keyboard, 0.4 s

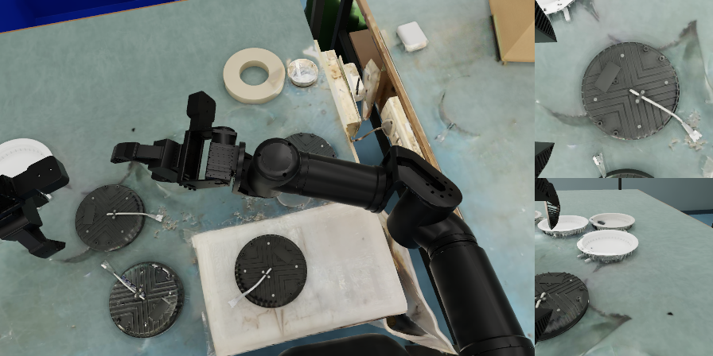R -273 749 321, -85 51 14, 51 86 0, 94. L -425 803 212, 10 99 7, 50 1 -86, 94. Camera 889, 0 93 37, 100 0 0

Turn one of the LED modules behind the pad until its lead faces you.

R> a11 f6 s18 k3 l1
